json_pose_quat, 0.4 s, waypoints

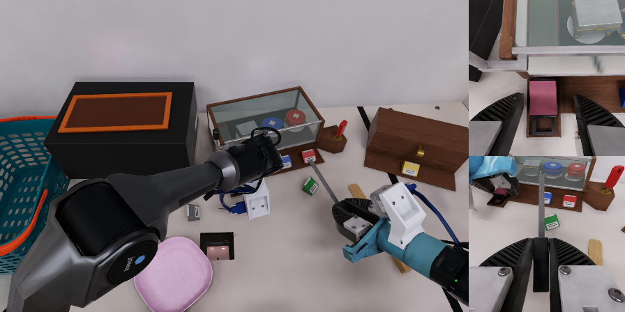R 271 -219 220, 77 40 -50, 46 -89 0, 18. L 404 -18 170, 49 11 -86, 22 -98 0, 60. Camera -15 15 752, 63 -4 -77, -6 -100 0
{"right": {"position": [0.271, -0.219, 0.220], "rotation": [0.118, -0.840, -0.206, -0.487], "gripper": 0.018}, "left": {"position": [0.404, -0.018, 0.170], "rotation": [0.029, -0.960, -0.107, -0.259], "gripper": 0.060}}

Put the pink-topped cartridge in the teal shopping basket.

{"right": {"gripper": 0.000}, "left": {"rotation": [0.027, -0.960, -0.108, -0.258], "gripper": 0.003}}
